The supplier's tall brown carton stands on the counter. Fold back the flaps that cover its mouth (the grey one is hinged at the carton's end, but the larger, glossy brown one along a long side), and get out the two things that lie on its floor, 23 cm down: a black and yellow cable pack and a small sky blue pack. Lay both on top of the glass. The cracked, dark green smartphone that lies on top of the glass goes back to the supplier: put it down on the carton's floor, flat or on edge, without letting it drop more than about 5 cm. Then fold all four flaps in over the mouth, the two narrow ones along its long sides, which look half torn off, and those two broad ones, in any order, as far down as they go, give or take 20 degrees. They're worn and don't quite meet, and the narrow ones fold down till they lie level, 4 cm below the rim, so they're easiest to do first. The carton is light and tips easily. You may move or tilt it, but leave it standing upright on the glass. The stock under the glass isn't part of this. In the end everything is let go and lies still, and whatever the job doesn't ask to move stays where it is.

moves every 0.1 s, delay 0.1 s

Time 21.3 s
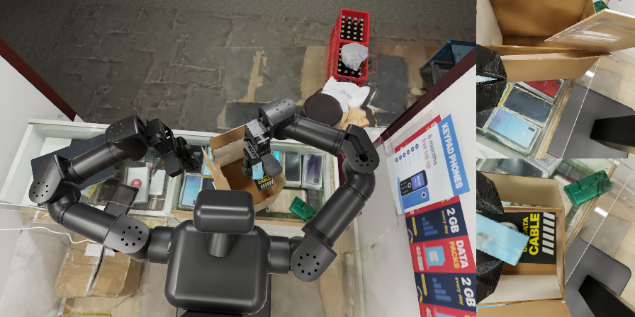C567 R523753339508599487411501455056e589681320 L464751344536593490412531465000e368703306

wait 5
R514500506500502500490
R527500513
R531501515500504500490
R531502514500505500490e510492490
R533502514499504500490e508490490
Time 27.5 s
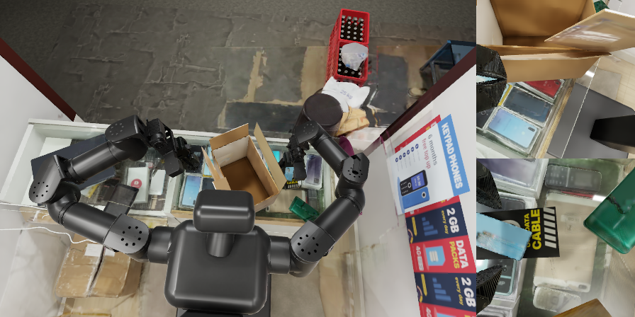C567 R567820360502599487400501494074e596718313 L464751344536593490412531465000e368703306

R503494498501517502500
R502494499502517502500
R502494499502515502500
R502495499501512502500
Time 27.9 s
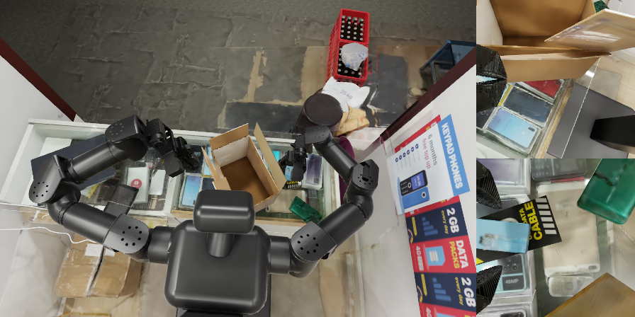C567 R567818360496599490402498518074e602717308 L464751344536593490412531465000e368703306

R501497499500506501500
R501498499
hold
hold
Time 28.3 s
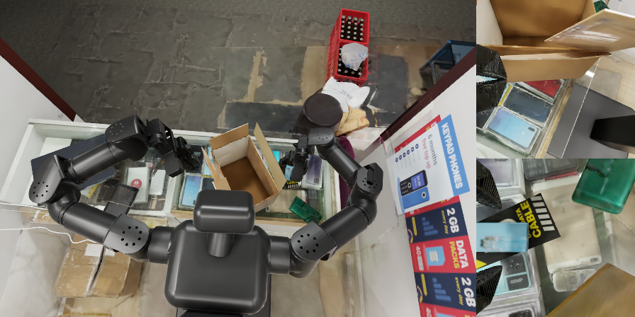C567 R567817360494599490403497525074e605717305 L464751344536593490412531465000e368703306

hold
R500499501501500500460
R500499501500500500460
R500500500500500500460
R500500500500500500476
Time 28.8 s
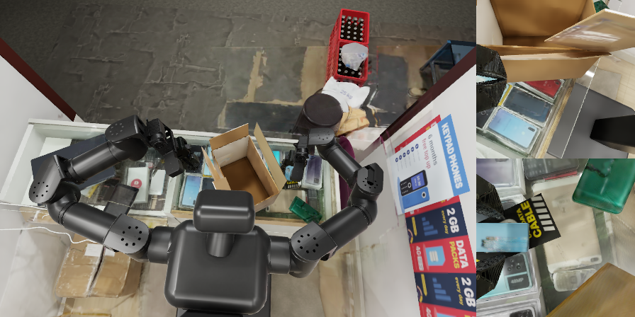C567 R567816360494599490403497526043e605717305 L464751344536593490412531465000e368703306

R500500500500500500488
R500500500500500500488
R503492499500499500488
R506485497500497500490
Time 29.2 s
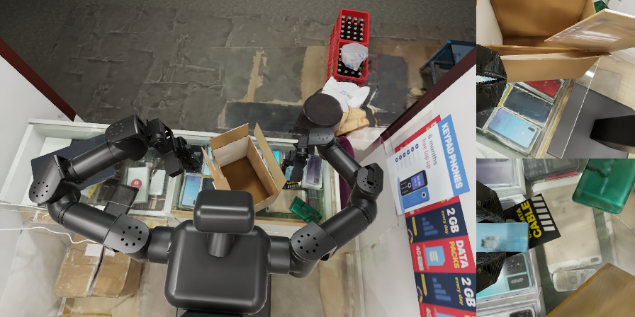C567 R567816359494599490403497525038e605716304 L464751344536593490412531465000e368703306

R519488494500491500490
R529495490501486500490
R528499492501489500490
R523499493500491500490
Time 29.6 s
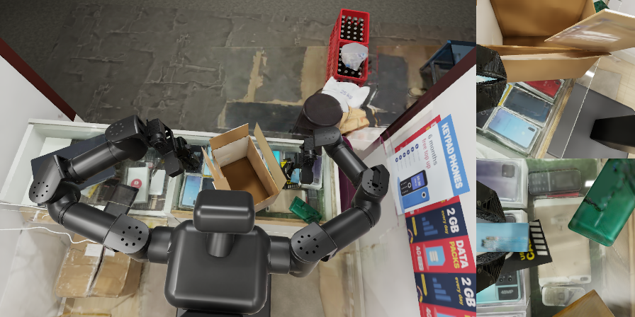C567 R575813355495599489401496511038e607714303 L464751344536593490412531465000e368703306

R523499493500490500490
R528499491500488500490
R529499491501488500490
R519499494501493500490
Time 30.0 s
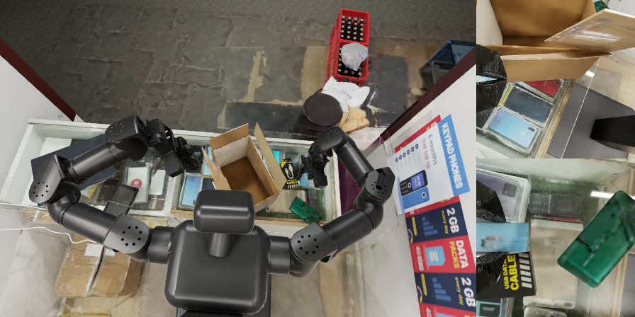C567 R585814351497599489400496494038e608713301 L464751344536593490412531465000e368703306

R513501494500494500490
R514503494500493500490
R512506495500495500490
R507509495499496500490
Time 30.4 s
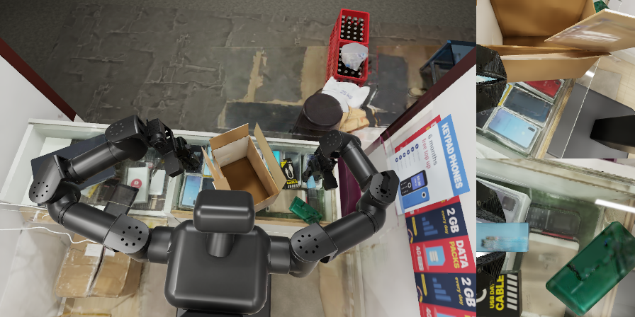C567 R592815349498599489401496485038e610713299 L464751344536593490412531465000e368703306

R503507496
R500506498e500494503
R500507499e500493503
R503505500
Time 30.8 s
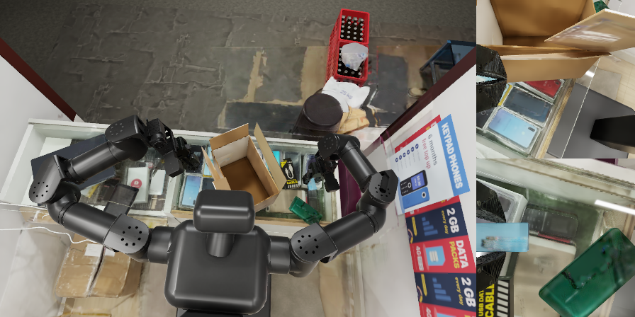C567 R593818347498599488402495482038e610712299 L464751344536593490412531465000e368703306

R502505502
R500503501
R500504500
R500506499
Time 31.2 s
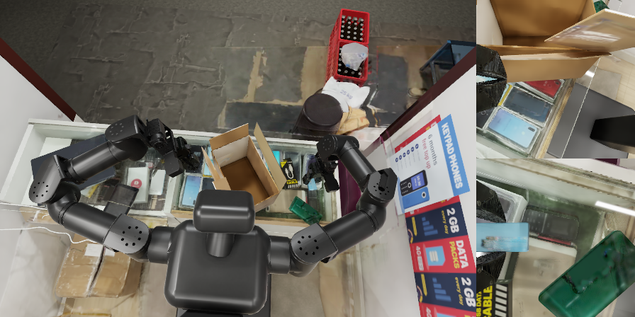C567 R593819348498599488402496482038e609712300 L464751344536593490412531465000e368703306

R500507499
R500504499e500496502
Re500495502
hold
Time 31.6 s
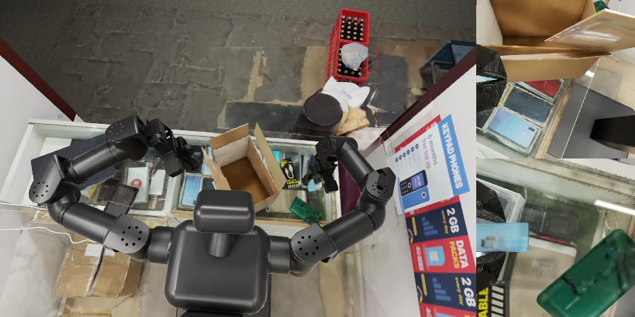C567 R593821347498599488402496482038e609712300 L464751344536593490412531465000e368703306

hold
hold
hold
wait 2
R500500500500499500540
